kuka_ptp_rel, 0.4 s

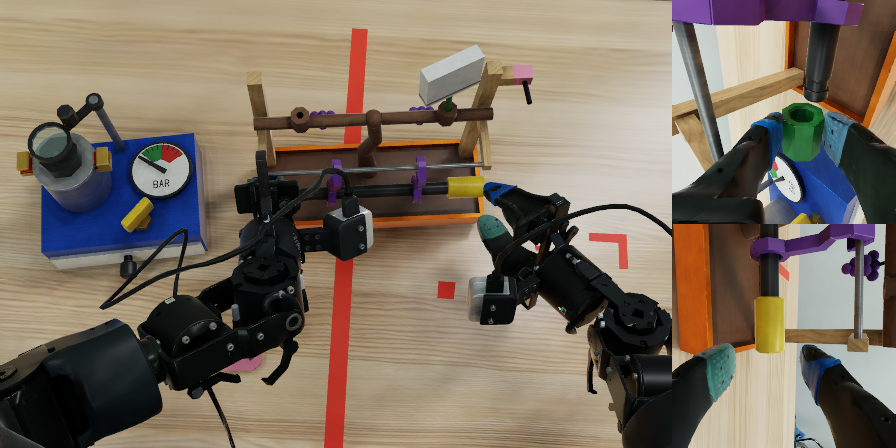R joints 22 33 -49 41 -36 -21 37, 369 -155 90, 73 60 -32, 37 4 93, 40. L joints -30 -17 70 72 19 -2 56, 371 72 86, 75 10 -65, -64 -10 -76, 26. Camera 54 -15 910, 33 2 -94, 6 -100 0

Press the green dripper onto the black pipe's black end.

R: PTP_REL {A1 0.95, A2 -1.19, A3 -0.32, A4 -1.72, A5 -0.29, A6 -0.16, A7 0.11}
R: GRIP(40.3)
L: PTP_REL {A1 -0.10, A2 0.21, A3 -0.23, A4 0.02, A5 0.47, A6 -0.63, A7 0.24}
L: GRIP(0.0)
